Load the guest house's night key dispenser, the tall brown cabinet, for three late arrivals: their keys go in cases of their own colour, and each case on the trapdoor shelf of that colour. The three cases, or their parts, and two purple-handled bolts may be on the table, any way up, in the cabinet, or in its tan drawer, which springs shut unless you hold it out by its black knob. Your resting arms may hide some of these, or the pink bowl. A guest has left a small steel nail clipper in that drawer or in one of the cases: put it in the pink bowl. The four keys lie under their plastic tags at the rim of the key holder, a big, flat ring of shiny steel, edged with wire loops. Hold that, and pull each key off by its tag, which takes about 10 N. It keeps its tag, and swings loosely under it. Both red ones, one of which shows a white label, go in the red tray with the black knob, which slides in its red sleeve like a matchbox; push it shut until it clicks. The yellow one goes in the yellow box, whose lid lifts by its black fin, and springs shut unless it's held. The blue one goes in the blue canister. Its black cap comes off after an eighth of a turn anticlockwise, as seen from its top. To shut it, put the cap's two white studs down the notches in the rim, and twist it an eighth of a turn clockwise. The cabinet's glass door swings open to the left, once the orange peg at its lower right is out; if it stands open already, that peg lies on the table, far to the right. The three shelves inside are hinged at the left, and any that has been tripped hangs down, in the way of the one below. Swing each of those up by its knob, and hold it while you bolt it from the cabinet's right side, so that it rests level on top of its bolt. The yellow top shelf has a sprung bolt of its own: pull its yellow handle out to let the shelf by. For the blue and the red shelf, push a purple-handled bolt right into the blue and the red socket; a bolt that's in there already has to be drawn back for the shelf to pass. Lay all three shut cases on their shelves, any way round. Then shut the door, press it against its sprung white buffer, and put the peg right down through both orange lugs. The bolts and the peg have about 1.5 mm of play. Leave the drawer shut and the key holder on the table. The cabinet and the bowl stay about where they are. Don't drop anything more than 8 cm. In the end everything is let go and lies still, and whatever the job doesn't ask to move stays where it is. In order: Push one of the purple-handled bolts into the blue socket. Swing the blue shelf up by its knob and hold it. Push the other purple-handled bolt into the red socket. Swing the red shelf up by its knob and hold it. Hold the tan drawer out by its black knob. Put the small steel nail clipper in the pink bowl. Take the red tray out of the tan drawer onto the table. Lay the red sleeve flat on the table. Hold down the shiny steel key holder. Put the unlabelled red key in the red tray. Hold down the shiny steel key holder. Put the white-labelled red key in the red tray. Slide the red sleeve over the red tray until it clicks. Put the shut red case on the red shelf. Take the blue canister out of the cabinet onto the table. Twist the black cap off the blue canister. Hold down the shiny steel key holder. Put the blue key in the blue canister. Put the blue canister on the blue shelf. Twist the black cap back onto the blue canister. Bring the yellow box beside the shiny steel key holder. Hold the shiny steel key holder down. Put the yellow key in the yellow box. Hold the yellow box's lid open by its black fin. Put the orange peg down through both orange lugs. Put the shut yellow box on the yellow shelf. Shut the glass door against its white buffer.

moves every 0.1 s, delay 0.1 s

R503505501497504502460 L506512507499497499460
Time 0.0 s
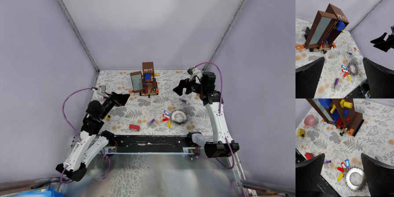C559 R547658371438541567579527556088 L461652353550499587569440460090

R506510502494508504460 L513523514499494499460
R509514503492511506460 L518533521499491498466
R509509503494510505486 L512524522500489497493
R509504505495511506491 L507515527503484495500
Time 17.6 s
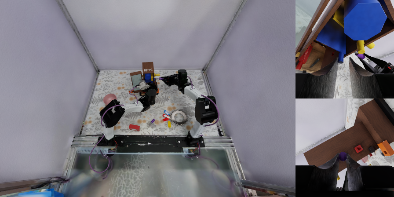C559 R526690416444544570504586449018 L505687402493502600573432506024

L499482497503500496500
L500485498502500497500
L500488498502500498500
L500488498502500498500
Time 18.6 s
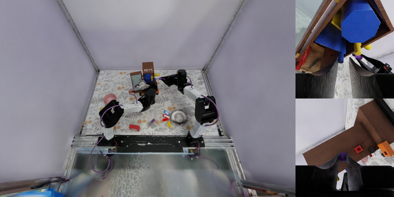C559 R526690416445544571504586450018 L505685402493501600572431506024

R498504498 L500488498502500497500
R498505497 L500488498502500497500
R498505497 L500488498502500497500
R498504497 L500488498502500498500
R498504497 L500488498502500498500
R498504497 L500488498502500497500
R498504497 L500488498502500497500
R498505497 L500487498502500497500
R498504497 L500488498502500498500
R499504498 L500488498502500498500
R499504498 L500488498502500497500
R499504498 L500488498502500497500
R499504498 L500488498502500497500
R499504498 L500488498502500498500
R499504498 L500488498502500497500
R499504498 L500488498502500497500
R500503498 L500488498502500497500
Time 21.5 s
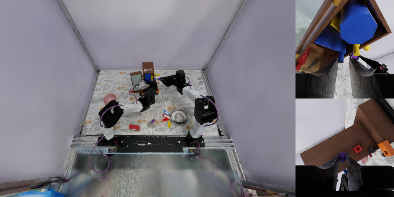C559 R523691415446545571504586449018 L505684402493501600572431506024

R498498495 L501492499
R497498494 L501492499
R497498494 L501492499
R494497496 L501492499
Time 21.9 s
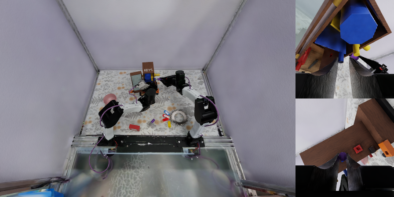C559 R523691415447544572504586450018 L505684402493501600572431506024

R492497498 L501492499
R487496498 L501492499
R484495497500497501490 L501492499
R480495496500496501490 L501493499
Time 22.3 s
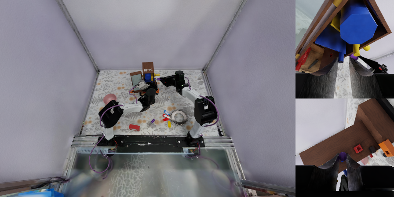C559 R522691415447544573503586450018 L505684402492501600572431506024

R478495495500494501490 L501493499
R480495496500494501490 L501493499
R479495495500493502490 L501493499
R477495494500492502490 L502494499
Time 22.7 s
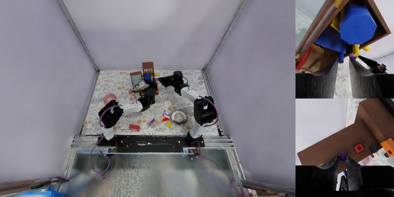C559 R520691415448544573503587450018 L504684402492501600572431506024

R475495494500492502490 L502494499
R476495494500492502490 L502494500
R478497496499492502490 L502494500
R481499498499491502490 L502494499
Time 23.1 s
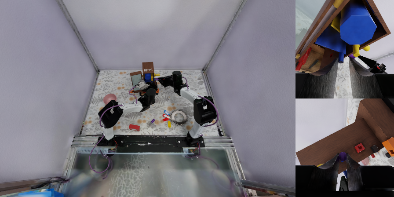C559 R518691415448544574503587450018 L504683402492501600572431506024

R482499498499491502490 L502494500
R484499498499492502490 L502494500
R484498495499492502490 L502494499
R484498492499492502490 L502494499
R484498493499492502490 L502494500
R484498493499492502490 L502494500
R484498492498492502490 L502494500
R485498493498492502490 L502494499
R485498493499492502490 L502494499
R484498493499492502490 L502494499
R484498493499492502490 L502494500
R484498493499492502490 L502494499
R484498493499492502490 L502494500
R484498493499492502490 L502494500
R485498493499492502490 L502494500
R485498493499492502490 L502494500
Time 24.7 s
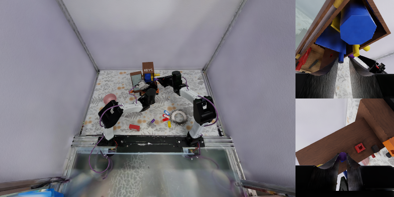C559 R518691415448544573504587450018 L504683402492501600572431506025

R486498493499493502490 L502494500
R486498493499493502490 L502494500
R486498493499493502490 L502494500
R486498493499493502490 L501494500
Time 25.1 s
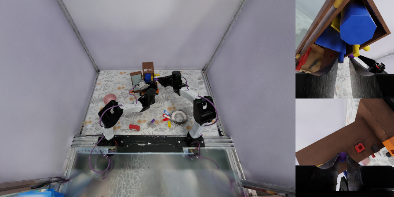C559 R518691415448545573504586450018 L504683402492501600572431506025

R486498493500493502490 L501495500
R486498493500493503490 L501495500
R486498493500493503490 L501495500
R486498493500493502490 L501495500
R486498493500492502490 L501495500
R486498493500493503490 L501495500
R486498493500493503490 L501495500
R486498493500493502490 L501495500
R486498493500493502490 L501495500
R497499499500498501490 L501495500
R508501504500503499490 L501495500
R507501504500502499519 L501495500
R507501504500502500519 L501495500
R506501504500502500518 L501496500
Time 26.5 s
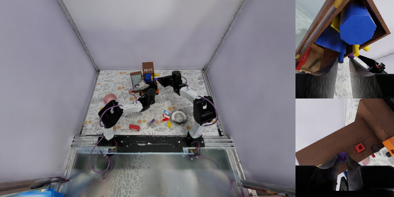C559 R517691414447545572504586449026 L504683402492501600572431506025

R509502506500504499500 L501495500
R512502508501505498500 L501495500
R512502508501506498500 L501496500
R513502509501506498500 L501496500
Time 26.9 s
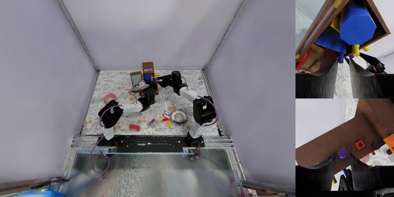C559 R516690413445544571504586449035 L504683402492501600572431506025

R513502509501506498500 L501496500
R513502509501506498500 L501496500
R519497499500505498500 L501496500
R525492489500505498500 L501496500
R530488479500505498500 L498508499500500500515
R533482472500504498500 L496520498499500501515
R529484480501504498500 L495527499499500502510
R522493490501504498500 L492536499497499504500
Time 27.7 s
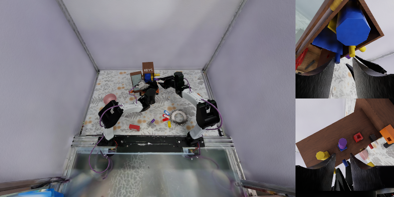C559 R520686407445544571504586450035 L505681401492498600569428504041

R515506497499504497500 L492537500496499505500
R513514499497504497500 L493537500495499507500
R507514487495500492500 L495534490495499507500
R500515475492497487500 L496531479495499507500
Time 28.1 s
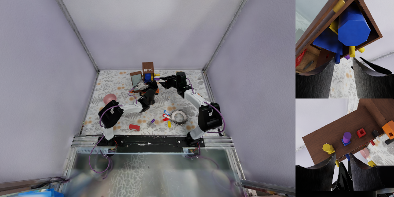C559 R521683406445543571504587451035 L505681401492496600567426502041

R498522464488494484500 L497531471495500507500
R497522459487493482500 L499533466494501509500
R504515470491496485500 L500533472493502510500
R507515473492497484500 L484554485490501514500
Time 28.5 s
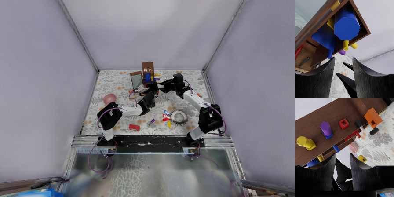C559 R517690395444557560518579441035 L507675393494491599560420496040

R510509484495500488500 L475573500487497520500
R511504492498502491500 L474584507485495524500
R512498499501503494500 L481577508485496524500
R514494504502504495500 L485572506485497523500
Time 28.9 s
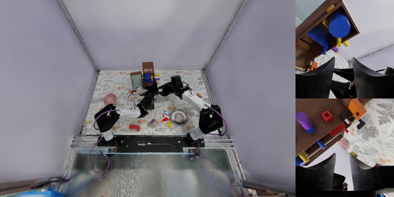C559 R516695388445566552528572437035 L506672389496488599555417492040

R513493505503504496500 L485573507485496524500
R512492505503505496500 L485574506485496525500
R512492506504505496500 L485574506485496525500
R513492506504505496500 L485574507485496525500
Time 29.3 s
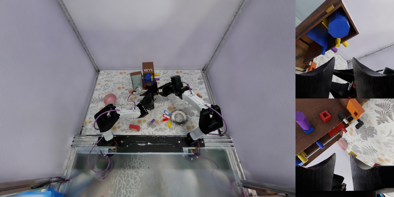C559 R516695388446567551529572436035 L506672389496488599554416492040

R512492506504505497500 L485575507484496525500
R512492506504505497500 L485575507484496525500
R512492505504505497500 L485575507484496526500
R512492506503505497500 L485575507484496526500
R512493506503504497500 L485575507484496526500
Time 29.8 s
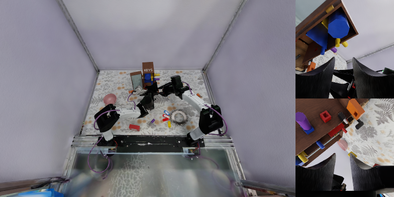C559 R516695388446567551529572436035 L506672389496488599553416492040

R500500500500500500500 L500500500500500500500
hold
L500503501
R504500503 L499526504494499510500
R506500504 L501552508489498518500
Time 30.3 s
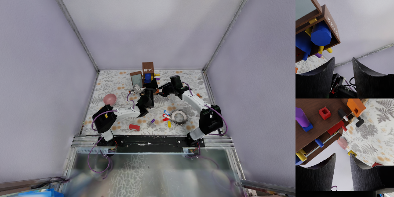C559 R515695387445567550529572437035 L505657387494478597538409482040

R506501505 L504564511487498522500
R506501505 L504565511487498523500
R506501505 L504565511487498523500
R506501505 L505566511486498523500
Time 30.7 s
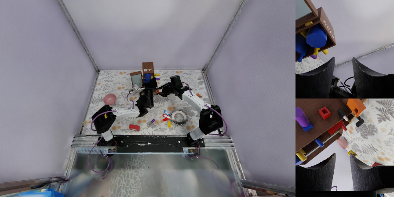C559 R515694387445567550529572437035 L505655387493477597535408481040

R506501505501503499500 L505567511486498524500
R505501504 L505567511486498524500
R504501503 L505567511486498524500
R504501503 L499581512484498528500
R504501503 L499581512484498528500
R504501503 L500581511484499528500
R504501503 L502579510484499527500
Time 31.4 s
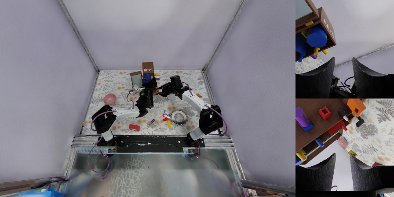C559 R515694387445566550529572437035 L505656387493477597535408481040

R503501502 L502577510485499526500
R503501501 L502576511485499527500
R503501501 L502576510485499527500
R503501501 L502576511485499527500
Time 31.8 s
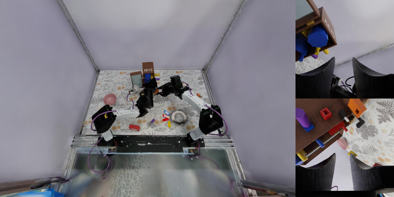C559 R515694388445566551529572437035 L504656387493477597535408481040

R503501501 L502577511485499527500
R503501500 L502576511485499527500
R503501500 L502577511485499527500
R503501500 L502577511484499527500
R502501500 L502577511484499527500
R502501500 L502577511484499527500
R500500500 L500500500500500500500
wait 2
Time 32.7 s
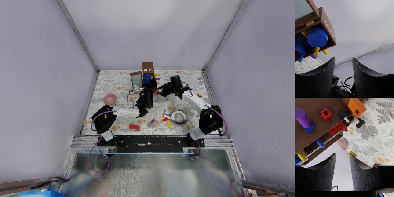C559 R515694388446566551529572437035 L504654386493476597531407479040

L502515504496499507500
L507530507493499512500
L509536509491499515500
L509537509491499515500
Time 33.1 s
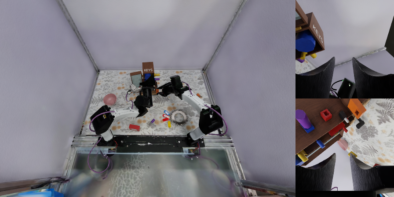C559 R515694388446566552529572437035 L502646385490471595522406473040

L509537509491499515500
L510537508491499515500
L510537508491499515500
L510537509491499515500
L509537509491499515500
L509537509491499515500
L510537509491499515500
L510537508491499515500
L510537508491499515500
L510537509491499515500
L509537509491499515500
L509537509491499515500
L509537509491499515500
L510537509491499515500
L510537509491499515500
L508542508490499516500
L507547509490500518500
L506552509489500519500
L504557509488500520500
